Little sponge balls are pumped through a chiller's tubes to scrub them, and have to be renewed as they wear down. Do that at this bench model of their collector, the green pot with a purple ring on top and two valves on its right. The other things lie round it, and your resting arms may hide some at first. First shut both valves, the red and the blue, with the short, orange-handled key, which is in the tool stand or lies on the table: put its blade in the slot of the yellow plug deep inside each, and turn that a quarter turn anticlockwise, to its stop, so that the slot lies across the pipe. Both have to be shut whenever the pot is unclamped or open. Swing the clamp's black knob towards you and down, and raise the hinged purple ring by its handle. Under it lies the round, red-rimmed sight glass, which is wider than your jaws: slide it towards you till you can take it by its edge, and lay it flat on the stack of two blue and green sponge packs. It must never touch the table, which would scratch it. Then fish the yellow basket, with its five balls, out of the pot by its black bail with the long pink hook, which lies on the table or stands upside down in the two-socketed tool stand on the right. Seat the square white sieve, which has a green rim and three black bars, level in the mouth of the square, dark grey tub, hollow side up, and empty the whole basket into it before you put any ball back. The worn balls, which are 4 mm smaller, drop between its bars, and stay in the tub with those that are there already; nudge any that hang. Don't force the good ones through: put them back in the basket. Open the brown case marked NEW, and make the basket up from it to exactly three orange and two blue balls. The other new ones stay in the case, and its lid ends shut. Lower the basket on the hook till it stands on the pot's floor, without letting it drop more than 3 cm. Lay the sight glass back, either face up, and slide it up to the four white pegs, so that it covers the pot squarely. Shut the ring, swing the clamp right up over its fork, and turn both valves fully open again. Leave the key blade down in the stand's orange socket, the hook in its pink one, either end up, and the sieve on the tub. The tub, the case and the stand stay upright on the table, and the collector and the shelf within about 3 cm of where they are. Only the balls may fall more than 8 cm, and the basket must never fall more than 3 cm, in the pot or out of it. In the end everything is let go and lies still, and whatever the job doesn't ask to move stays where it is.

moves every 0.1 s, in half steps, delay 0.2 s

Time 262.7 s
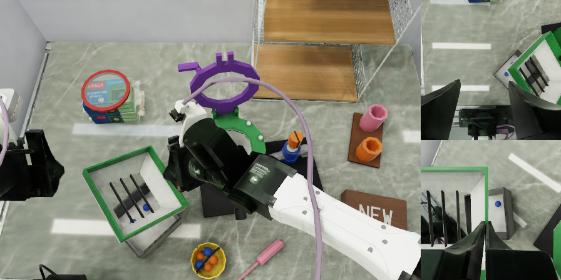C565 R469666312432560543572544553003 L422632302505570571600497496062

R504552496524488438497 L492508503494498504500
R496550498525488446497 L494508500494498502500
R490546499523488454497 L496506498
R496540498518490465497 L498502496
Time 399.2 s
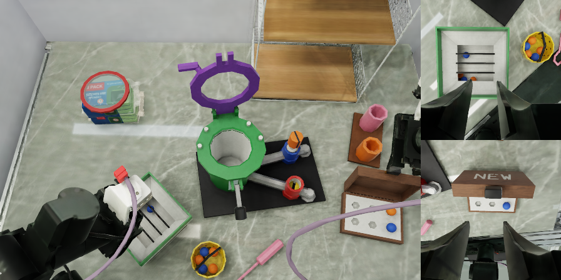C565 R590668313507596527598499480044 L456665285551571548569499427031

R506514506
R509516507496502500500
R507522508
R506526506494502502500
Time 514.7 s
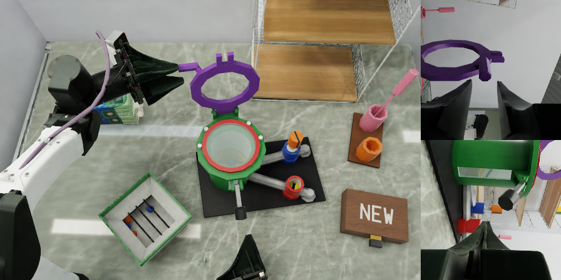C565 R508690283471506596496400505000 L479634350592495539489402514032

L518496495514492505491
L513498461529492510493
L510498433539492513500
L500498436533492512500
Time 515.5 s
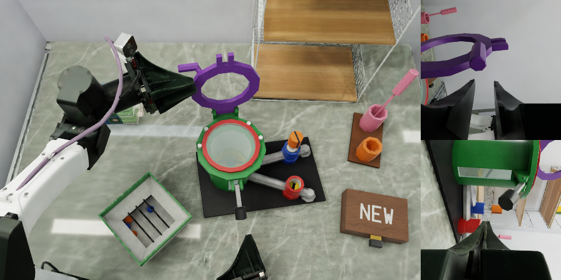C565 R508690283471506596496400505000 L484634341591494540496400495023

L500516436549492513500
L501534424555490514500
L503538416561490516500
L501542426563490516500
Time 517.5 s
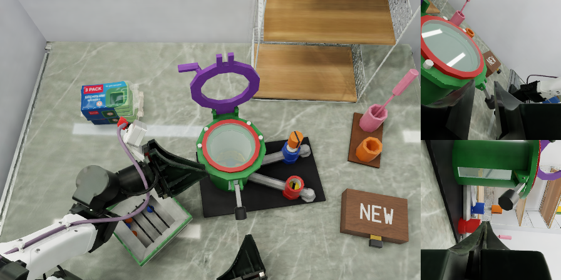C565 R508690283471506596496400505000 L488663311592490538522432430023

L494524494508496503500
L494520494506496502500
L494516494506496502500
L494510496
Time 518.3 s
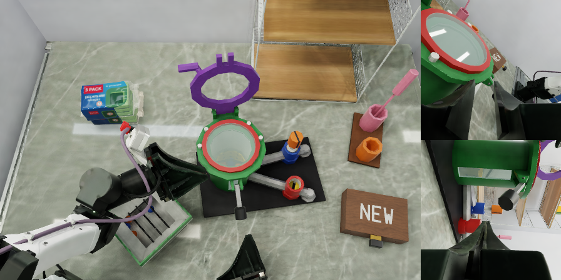C565 R508690283471506596496400505000 L488667311592491538523434428023

L496500500
hold
hold
hold
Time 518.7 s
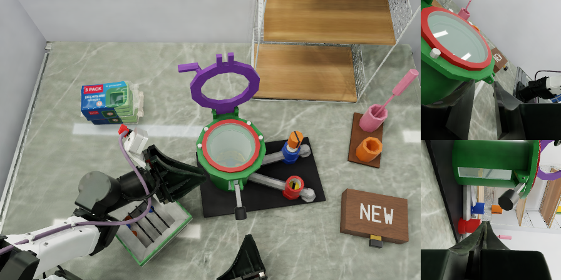C565 R508690283471506596496400505000 L487668310592491539524435428023

hold
hold
L500502500486500495509
L500502500471502490509
L500502500457502485507
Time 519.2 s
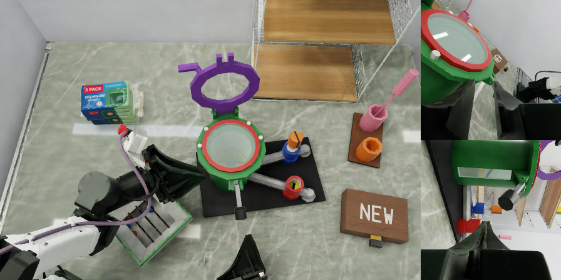C565 R508690283471506596496400505000 L487667311591490539524435428025

L500502500449504479500
L498500502444504478500
L498498502442502476500
L498496500440504476500
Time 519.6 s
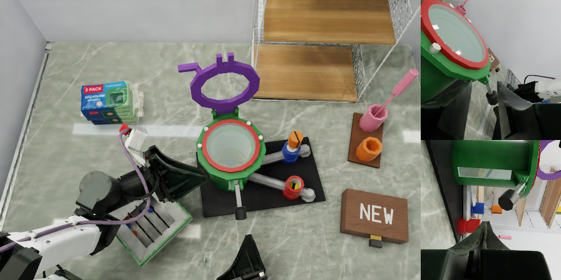C565 R508690283471506596496400505000 L488668310591491539519423439032

L496492502440502476500
L496496504440502476500
L494496504440502476500
L494498504438502476500
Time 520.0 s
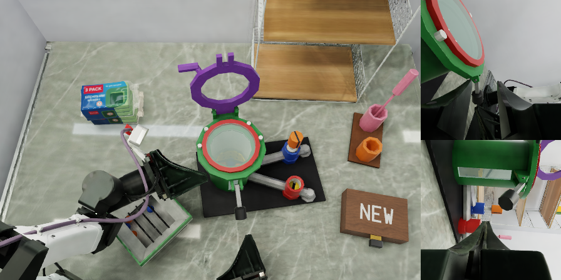C565 R508690283471506596496400505000 L488667310591492540510409460032

L494498504438502476500
L482498495442504478500
L469500488445506480500
L441498484451504483500
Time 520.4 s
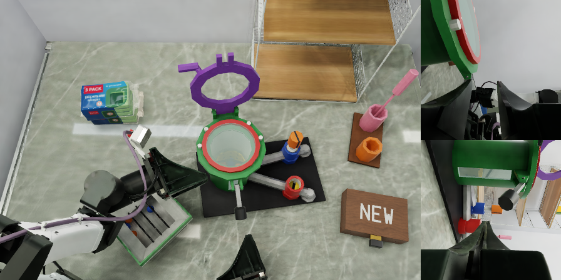C565 R508690283471506596496400505000 L488667309591494540500401485032

L423490481457504485500
L431482480469506486500
L451456517479508489500
L472440556484512495500
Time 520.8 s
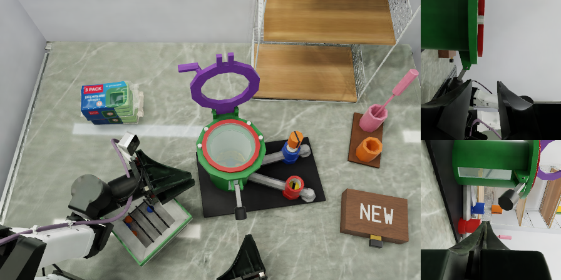C565 R508690283471506596496400505000 L479668309589496545493400507032

L476418592488512497500
L473400612492508499500
L473410610488508499500
L475426608480510501500
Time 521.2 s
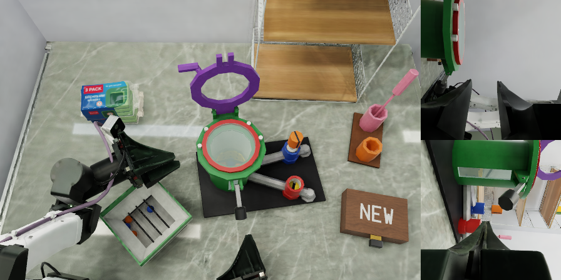C565 R508690283471506596496400505000 L473657319589493545489401507032

L473428610480508499500
L469424614482504499500
L486444585482504499500
L500466554484506499500
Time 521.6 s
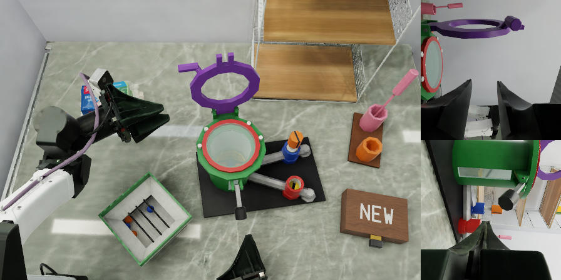C565 R508690283471506596496400505000 L469643337590492544488401506032

L512488527482506499500
L513498519484506499500
L515492517488506501500
L519486515492506501500
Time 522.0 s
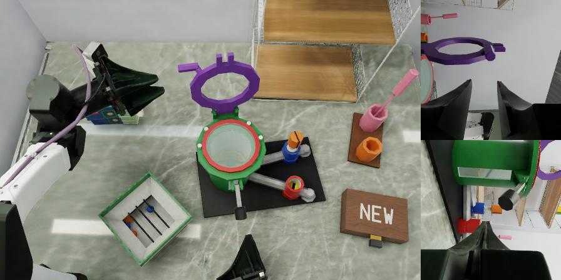C565 R508690283471506596496400505000 L468638347589494545488401509032

L519484515494506500500
L517486515494506500500
L515490513494504500500
L509492511
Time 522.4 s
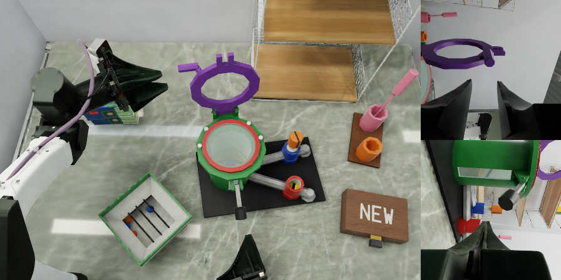C565 R508690283471506596496400505000 L469636348590494543488401511032

L506492506
L506490506
L504490506
L504490506
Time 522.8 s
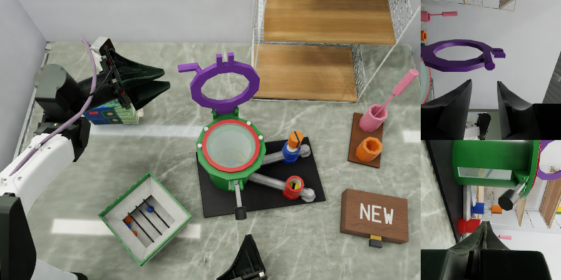C565 R508690283471506596496400505000 L470637349590495542489401512032

L504492506
L504496504
hold
hold
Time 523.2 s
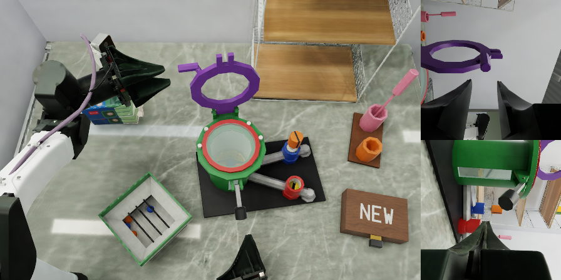C565 R508690283471506596496400505000 L471635350591495542489401512032

hold
hold
hold
hold
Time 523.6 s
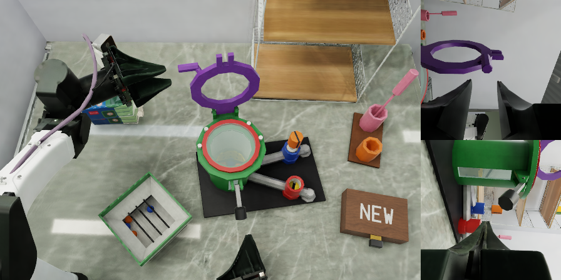C565 R508690283471506596496400505000 L471635350591496542489402514032

L514498505
L531496512502496500500
L545494513502498500500
L549494513502498500500
L539494515
L529496518
L520498505510494503491
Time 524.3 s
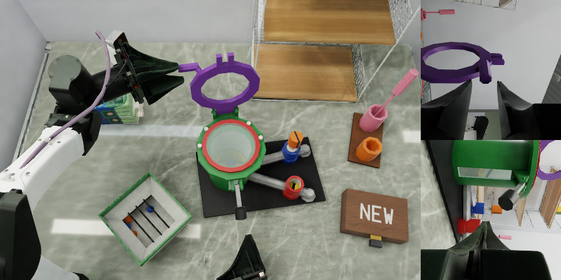C565 R508690283471506596496400505000 L479634351591495540489402513032

L517496489516494505491
L513500455529494510493
L509500427539494515500
L506504401549494517500
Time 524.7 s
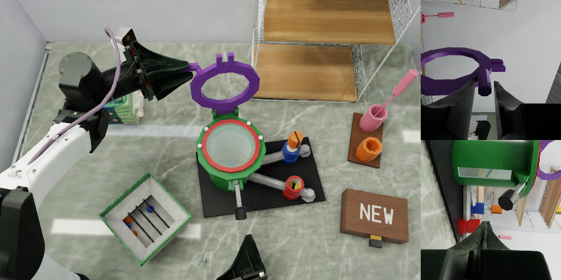C565 R508690283471506596496400505000 L482634352591495541490401510024

L509508387555496520500
L507520395557494520500
L504526406561492520500
L502536414563492518500
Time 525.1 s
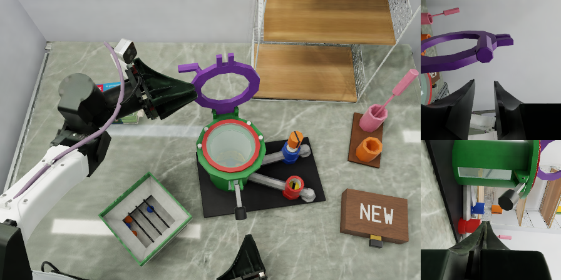C565 R508690283471506596496400505000 L485636336591494541499401490023

L501540418563490518500
L501550424563492516500
L499554430563492516500
L497536454551492511500
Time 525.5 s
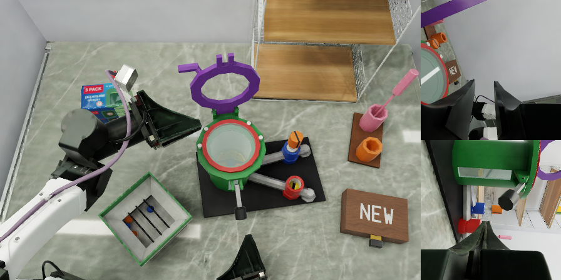C565 R508690283471506596496400505000 L486642324591494540507405469023

L496542462549492511500
L496544464551492511500
L494538466545494509500
L494538470543496507500
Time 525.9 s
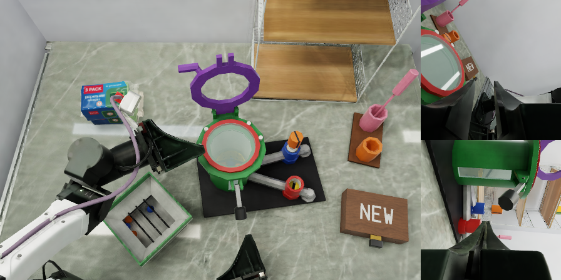C565 R508690283471506596496400505000 L488652316591493540515415450023

L493528480542496505500
L493520484534496504500
L495530486528496504500
L495528486526496504500
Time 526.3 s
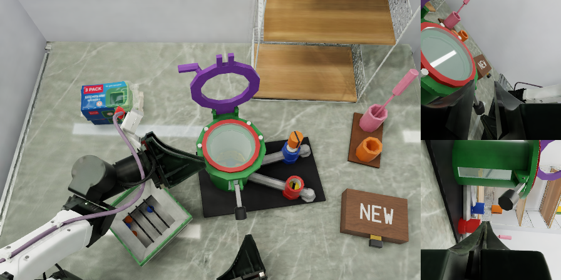C565 R508690283471506596496400505000 L488658313592491539519423439023

L495526488522496503500
L495526490516496503500
L493518492514496503500
L493520492512496503500
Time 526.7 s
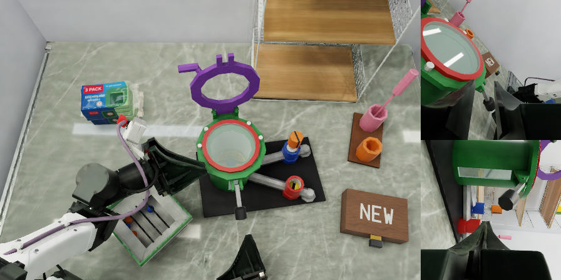C565 R508690283471506596496400505000 L488662312592490539521429433023

L493524490510498503500
L493528490508498503500
L493528490508498503500
L493520488508498501500
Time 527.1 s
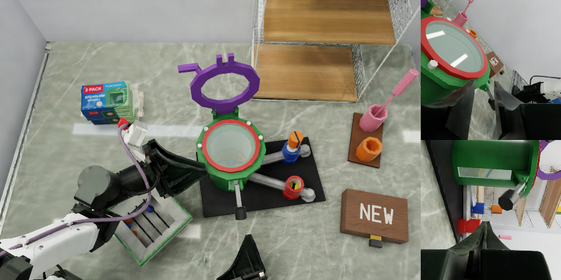C565 R508690283471506596496400505000 L488664312591490539523432430023

L493512488508498501500
L493506490506498500500
L493504490
L493504490
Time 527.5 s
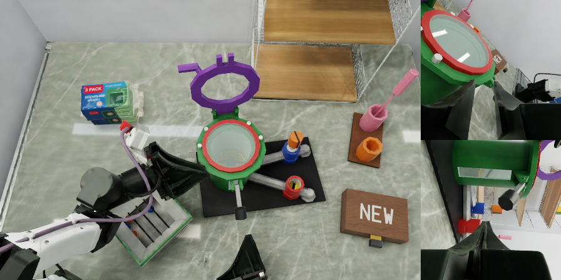C565 R508690283471506596496400505000 L488667312591491539524434429023

L493504490
L495504490
L498500494
L498496498
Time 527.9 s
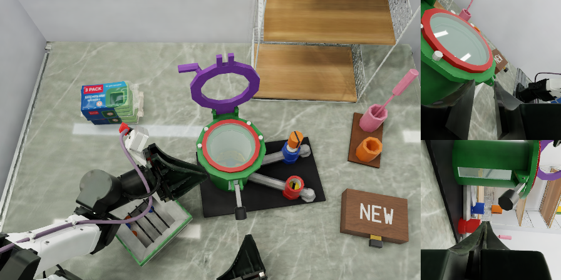C565 R508690283471506596496400505000 L487668311591491540525434429023

L498496500
hold
hold
hold
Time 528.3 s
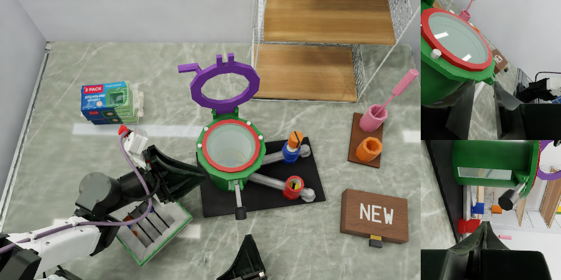C565 R508690283471506596496400505000 L487668311591490540524435428023

hold
L500500500488502495509
L500500500473502490509
L500500500459504485507
L498502502449504481500
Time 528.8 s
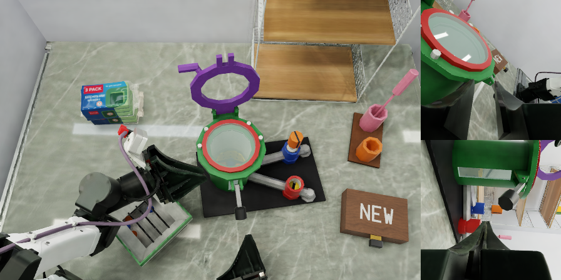C565 R508690283471506596496400505000 L487667311591490540524434429028

L498504502443504480500
L500504502440504478500
L498502504440504478500
L498502506438504478500
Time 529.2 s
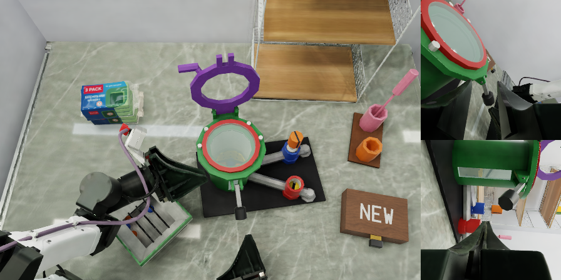C565 R508690283471506596496400505000 L488667310591491540516418445032

L496502506438504476500
L496500506438504476500
L498502504438506476500
L498500502438506476500
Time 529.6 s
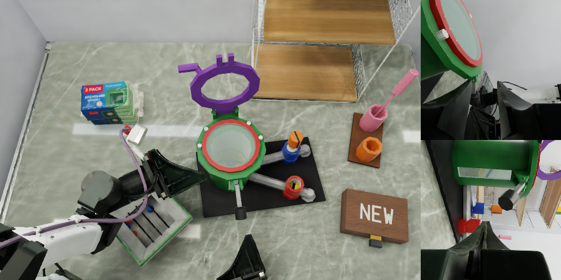C565 R508690283471506596496400505000 L488667310591492541508407465032

L486502493440508478500
L473504486443508480500
L445504482449506483500
L424498479457506487500
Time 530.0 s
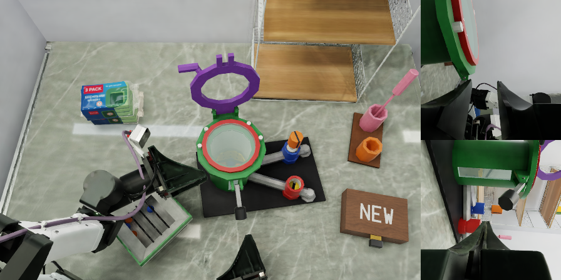C565 R508690283471506596496400505000 L487667310591494542498400491032

L433486480469506488500
L451460519479508491500
L472444556482512495500
L476426592484512499500
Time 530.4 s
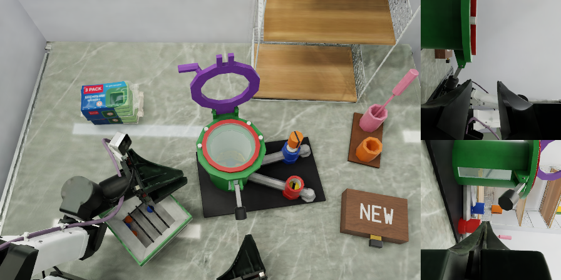C565 R508690283471506596496400505000 L476666310589495546491401506032

L473408614488508499500
L473418612484508499500
L475434610478508501500
L473436614476506500500
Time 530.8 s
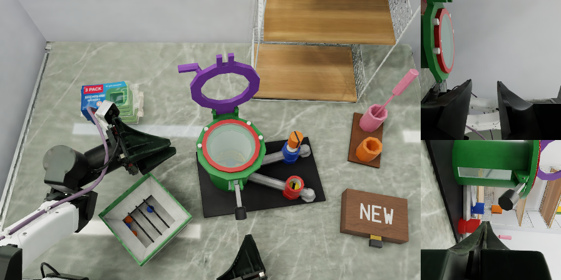C565 R508690283471506596496400505000 L472651323589491544489401503032

L472428618478504499500
L488448589482504499500
L502474560482504499500
L512500531480506499500
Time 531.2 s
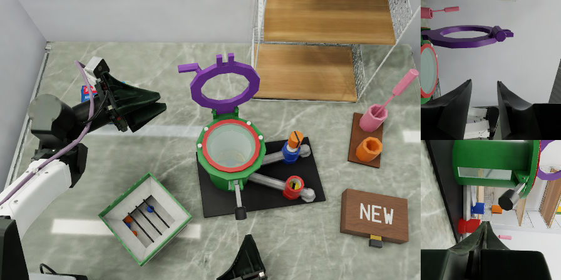C565 R508690283471506596496400505000 L468638341589492544488401504032

L514506525482506499500
L517500521486506501500
L519494519490506501500
L521492517490506501500
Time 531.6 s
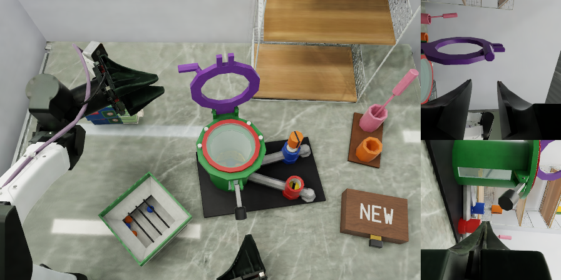C565 R508690283471506596496400505000 L468637346589493544488401508032

L519492521492504501500
L515498519492504501500
L511500515492502501500
L507502514494500500500
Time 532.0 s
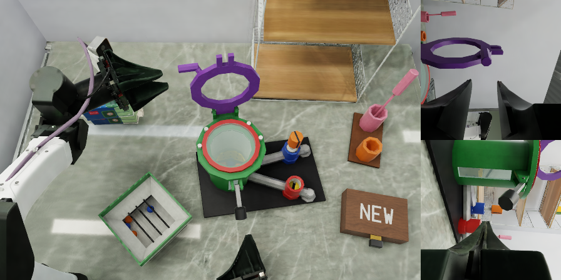C565 R508690283471506596496400505000 L470635348590494542489401510032

L507500512494500500500
L507500512
L507500512
L505500510
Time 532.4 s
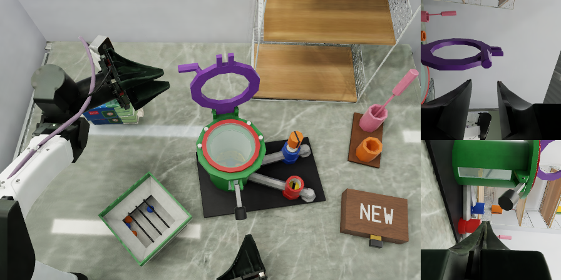C565 R508690283471506596496400505000 L470635348590494542489401510032

L503502508
L500502504
hold
hold
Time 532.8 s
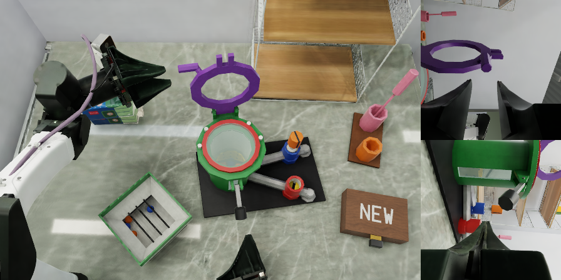C565 R508690283471506596496400505000 L471635349590495542489401512032

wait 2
L514498505
L529496510500498500500
L541494509
L541496507500500500500
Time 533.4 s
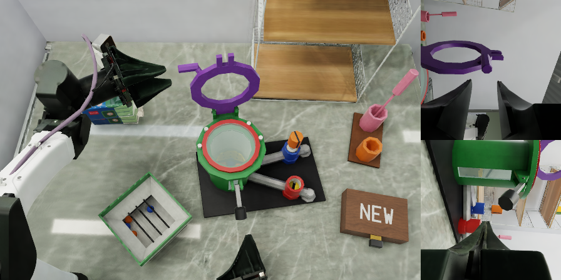C565 R508690283471506596496400505000 L472635350590495542489401513032

L530496506
L523498511502498502500
L517500511
L517500511
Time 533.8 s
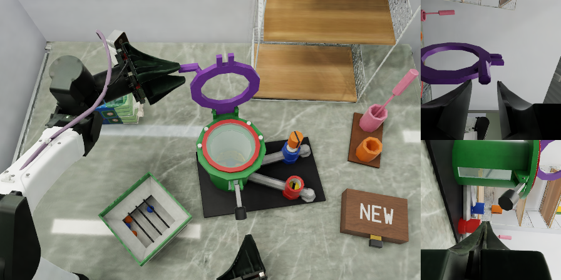C565 R508690283471506596496400505000 L478634351591495541489401513032

L517500509
L516502507500500500500
L516500505
L510500503
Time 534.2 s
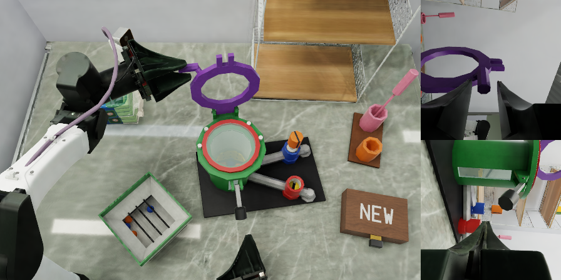C565 R508690283471506596496400505000 L481634352591495542490401512032

L504500504
L502500502502502500494
L500502500502502500494
L500500500502502500487
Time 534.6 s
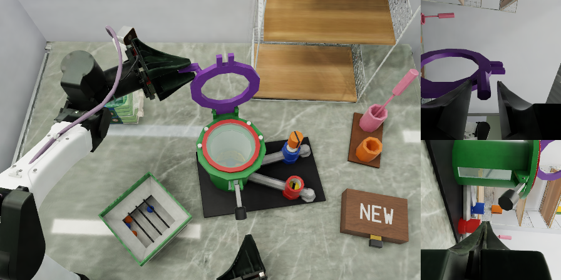C565 R508690283471506596496400505000 L483634352591495542489401512031

L500498496502502500487
L500498496502502500487
L500500496502502500490
L500502496500502500490
